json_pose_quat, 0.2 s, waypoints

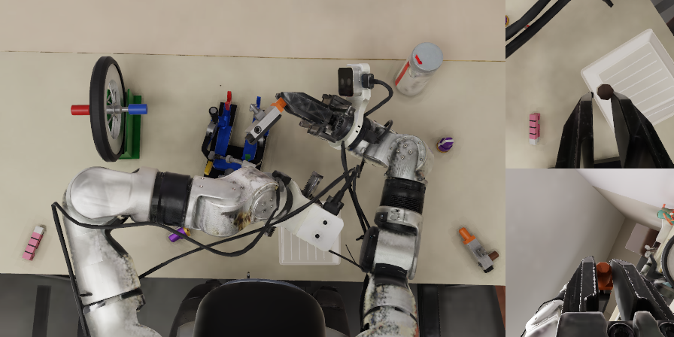R 347 -22 234, 20 85 49, 36 40 -84, 12. L 217 -76 123, 6 -54 -84, -82 45 -35, 10. Camera 72 8 938, 25 1 -97, 5 -100 0
{"right": {"position": [0.347, -0.022, 0.234], "rotation": [0.837, -0.505, -0.006, -0.209], "gripper": 0.012}, "left": {"position": [0.217, -0.076, 0.123], "rotation": [0.105, 0.455, -0.845, 0.263], "gripper": 0.010}}

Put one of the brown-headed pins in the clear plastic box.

{"right": {"rotation": [0.838, -0.505, -0.005, -0.208], "gripper": 0.000}, "left": {"position": [0.210, -0.083, 0.096], "rotation": [0.120, 0.418, -0.857, 0.276], "gripper": 0.000}}
